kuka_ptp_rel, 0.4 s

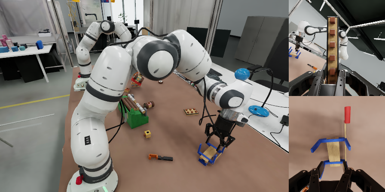R joints 1 28 -7 -105 -2 117 -19, 565 -600 97, -29 -9 -95, 27 -96 1, 56. L joints 2 37 -23 -107 -82 87 107, 460 87 292, -40 -89 22, -71 45 54, 32. Camera 53 -936 716, 30 79 -53, 93 -36 0

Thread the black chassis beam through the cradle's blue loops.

R: PTP_REL {A1 -0.15, A2 1.46, A3 -0.09, A4 -1.57, A5 0.27, A6 3.01, A7 -0.39}
R: GRIP(55.3)
L: GRIP(0.2)
